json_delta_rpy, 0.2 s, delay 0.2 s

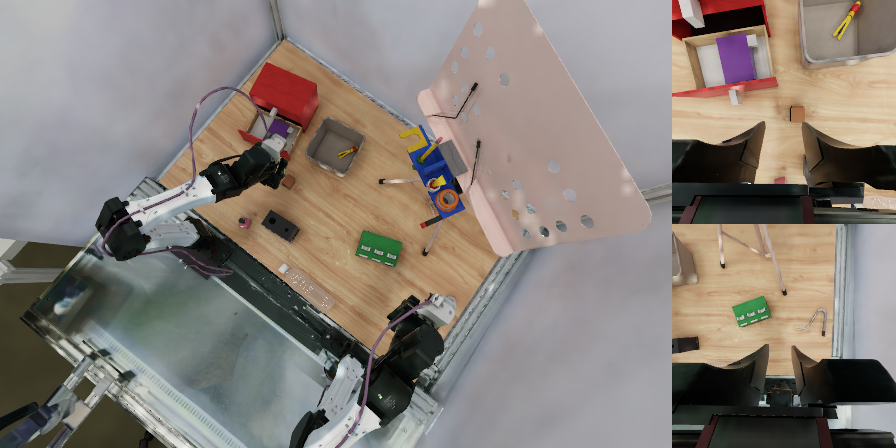R 221 -313 286, 74 1 -67, 1 -100 0, 34. L 324 236 114, 69 2 -73, 4 -100 1, 56. Camera 170 -107 1087, 13 8 -99, 60 -80 1

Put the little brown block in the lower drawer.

{"left": {"position": {"x": -8.6, "y": -8.6, "z": -10.7}, "rotation": {"roll": 0.1, "pitch": -0.2, "yaw": -0.4}, "grip": 0.61}}
